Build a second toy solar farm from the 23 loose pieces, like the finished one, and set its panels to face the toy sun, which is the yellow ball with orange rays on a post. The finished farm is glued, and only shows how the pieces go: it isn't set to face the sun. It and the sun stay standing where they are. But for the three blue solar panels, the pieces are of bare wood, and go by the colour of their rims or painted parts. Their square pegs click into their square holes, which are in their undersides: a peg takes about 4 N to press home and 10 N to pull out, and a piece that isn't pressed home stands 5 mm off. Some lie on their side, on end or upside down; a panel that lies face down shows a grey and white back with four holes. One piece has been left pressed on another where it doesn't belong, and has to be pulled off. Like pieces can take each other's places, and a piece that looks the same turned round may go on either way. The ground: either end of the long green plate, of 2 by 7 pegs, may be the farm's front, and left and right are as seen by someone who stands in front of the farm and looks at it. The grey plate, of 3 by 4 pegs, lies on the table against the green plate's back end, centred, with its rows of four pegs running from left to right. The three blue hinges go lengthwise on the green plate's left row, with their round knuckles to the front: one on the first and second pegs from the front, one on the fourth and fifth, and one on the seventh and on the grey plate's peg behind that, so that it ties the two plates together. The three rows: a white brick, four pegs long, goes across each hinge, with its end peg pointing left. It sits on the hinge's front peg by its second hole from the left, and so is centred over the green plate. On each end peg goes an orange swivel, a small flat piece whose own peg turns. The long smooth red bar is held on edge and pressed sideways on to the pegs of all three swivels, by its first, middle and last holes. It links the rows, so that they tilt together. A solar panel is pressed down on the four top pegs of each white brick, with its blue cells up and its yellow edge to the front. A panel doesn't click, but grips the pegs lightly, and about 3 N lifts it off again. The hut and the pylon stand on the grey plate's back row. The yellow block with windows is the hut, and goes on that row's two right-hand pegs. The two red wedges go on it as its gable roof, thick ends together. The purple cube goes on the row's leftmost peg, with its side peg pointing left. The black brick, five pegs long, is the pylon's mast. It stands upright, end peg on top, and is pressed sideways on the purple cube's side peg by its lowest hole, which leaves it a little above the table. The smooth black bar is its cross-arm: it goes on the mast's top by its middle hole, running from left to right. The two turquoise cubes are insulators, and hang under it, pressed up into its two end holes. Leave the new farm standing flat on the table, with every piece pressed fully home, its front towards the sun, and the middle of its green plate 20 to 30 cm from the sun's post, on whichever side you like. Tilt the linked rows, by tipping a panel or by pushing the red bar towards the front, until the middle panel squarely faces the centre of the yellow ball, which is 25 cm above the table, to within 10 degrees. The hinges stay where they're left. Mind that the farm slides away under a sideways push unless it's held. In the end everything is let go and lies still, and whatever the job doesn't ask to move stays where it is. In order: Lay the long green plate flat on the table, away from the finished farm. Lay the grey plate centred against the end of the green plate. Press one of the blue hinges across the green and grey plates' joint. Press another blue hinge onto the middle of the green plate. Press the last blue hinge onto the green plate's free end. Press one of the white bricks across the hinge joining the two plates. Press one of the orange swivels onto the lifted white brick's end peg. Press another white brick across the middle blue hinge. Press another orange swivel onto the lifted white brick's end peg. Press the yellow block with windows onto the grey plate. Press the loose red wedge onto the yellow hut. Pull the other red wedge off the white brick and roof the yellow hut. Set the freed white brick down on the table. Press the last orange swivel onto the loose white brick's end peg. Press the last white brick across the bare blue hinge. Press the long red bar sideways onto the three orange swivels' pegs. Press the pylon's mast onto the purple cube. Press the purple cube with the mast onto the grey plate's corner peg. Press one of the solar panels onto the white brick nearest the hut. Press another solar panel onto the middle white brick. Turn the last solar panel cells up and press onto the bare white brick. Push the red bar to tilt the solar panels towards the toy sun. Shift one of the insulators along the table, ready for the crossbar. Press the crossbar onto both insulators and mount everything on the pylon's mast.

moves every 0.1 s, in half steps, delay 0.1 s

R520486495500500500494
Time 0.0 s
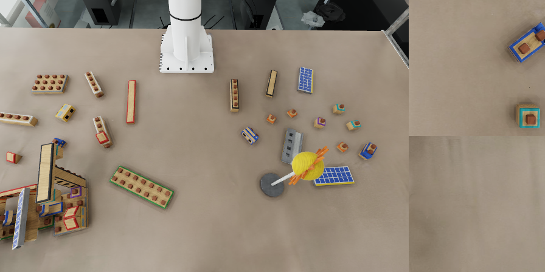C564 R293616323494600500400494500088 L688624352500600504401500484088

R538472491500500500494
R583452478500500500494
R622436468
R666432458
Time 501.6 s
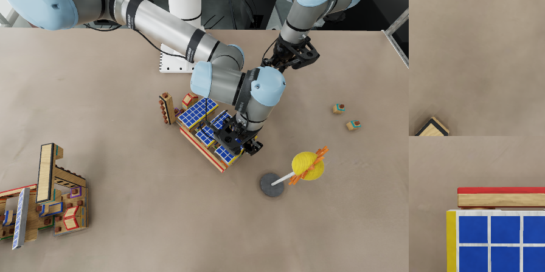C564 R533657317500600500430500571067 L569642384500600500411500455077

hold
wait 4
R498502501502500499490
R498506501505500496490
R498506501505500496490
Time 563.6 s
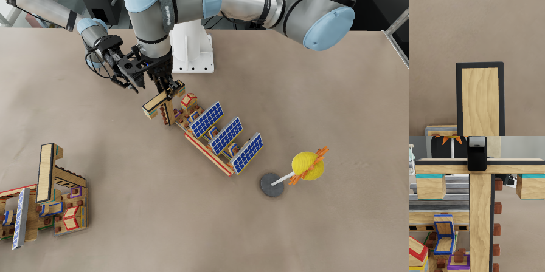C564 R443654374566532432428499430031 L472632352499600500428500569042

L503426501498496501500
L513432500488476512500
L525444501480458523500
L554462505471428542500
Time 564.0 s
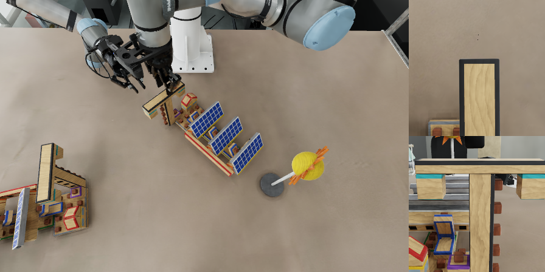C564 R443654374566532432428499430031 L472625352498600498426500567042

L580478510466406558500
L602490518472390576500
L619496523476380589500
L629498525487378599500
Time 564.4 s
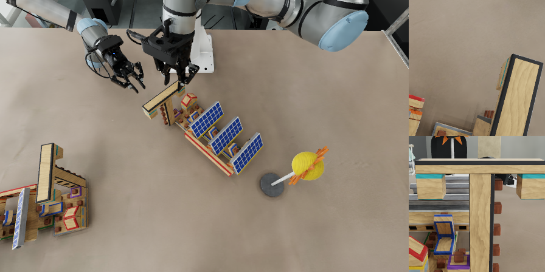C564 R443654374566532432428499430031 L481623353481596481408489538042

L637500528496380608500
L640502529510384615500
L643502530518388622500
L644504529529396626500
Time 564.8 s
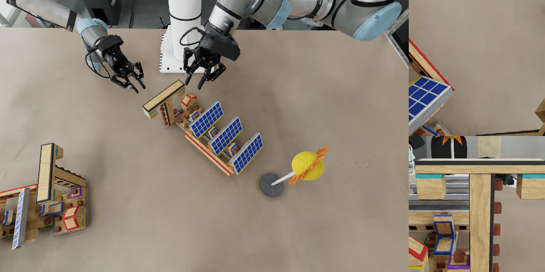C564 R443654374566532432428499430031 L496624356456581461414450493042

L645506530537402629500
L647510530545410631500
L649514529552416632500
L652516530558424636500
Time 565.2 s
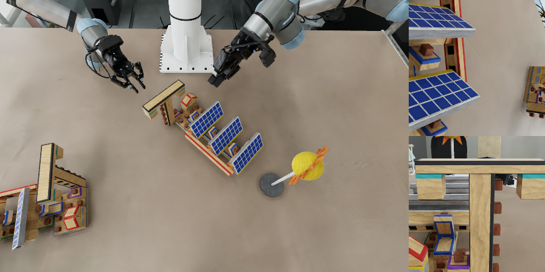C564 R443654374566532432428499430031 L512625359438558447461419456042

L653518529563430636500
L656520530567438636500
L656520530570444637500
L651520528568454629500
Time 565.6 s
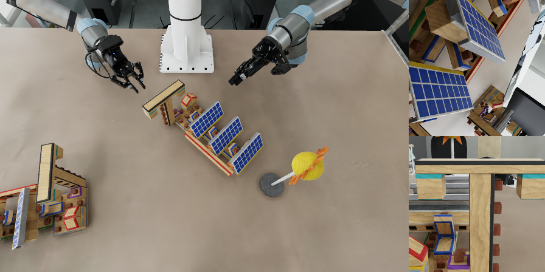C564 R443654374566532432428499430031 L530627362429534438524429434042

L643520525565462622500
L626518522556470604500
L611516520548476590500
L590512517537484569500
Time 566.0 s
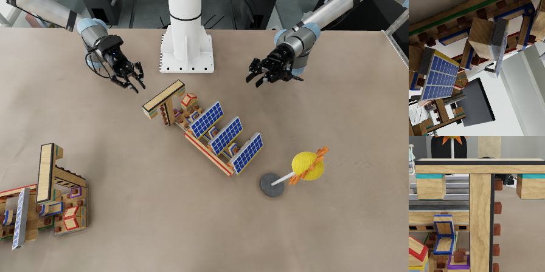C564 R443654374566532432428499430031 L546629366428514432562471428042

L572510512529488552500
L548508508519492535500
L529506504512496521500
L516504501505498511500
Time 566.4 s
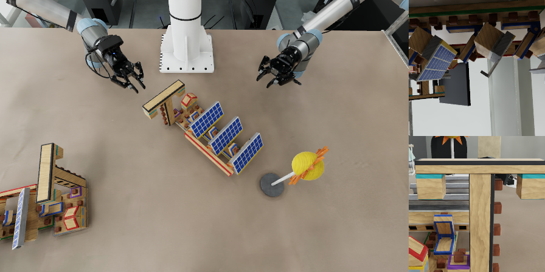C564 R443654374566532432428499430031 L556630367429506429571497429042

L507502501
hold
hold
hold
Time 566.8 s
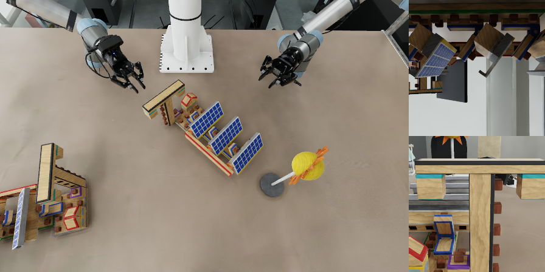C564 R443654374566532432428499430031 L557631368430505429571501430042

hold
hold
hold
hold
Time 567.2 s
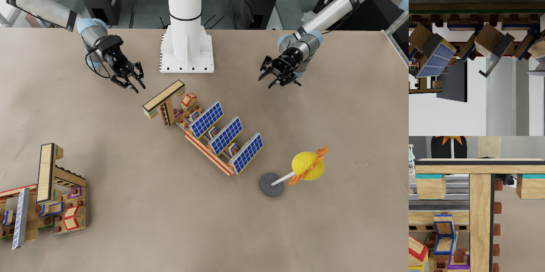C564 R443654374566532432428499430031 L557631368430504429571501430042

hold
hold
hold
hold
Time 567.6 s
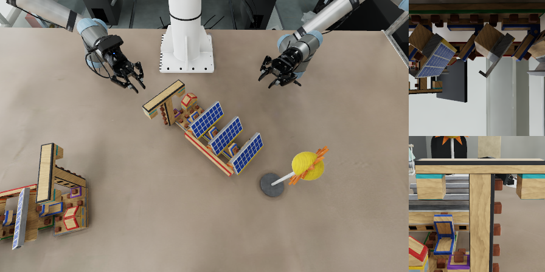C564 R443654374566532432428499430031 L557631368430505429571501430042

hold
hold
hold
hold
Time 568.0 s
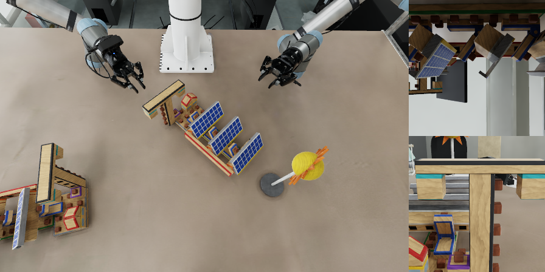C564 R443654374566532432428499430031 L557631368430505429571501430042

done
